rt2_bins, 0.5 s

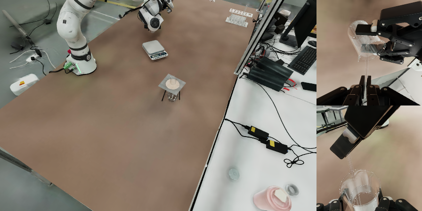R 176 135 36, -42 69 -58, 85 52 0, 53. L 141 154 114, -49 -62 -61, 42 -79 46, 6. Camera 854 -1153 880, -23 54 -81, 89 46 6

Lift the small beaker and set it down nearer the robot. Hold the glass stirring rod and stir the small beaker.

0 129 129 128 129 128 127 217 128 128 127 127 128 126 255
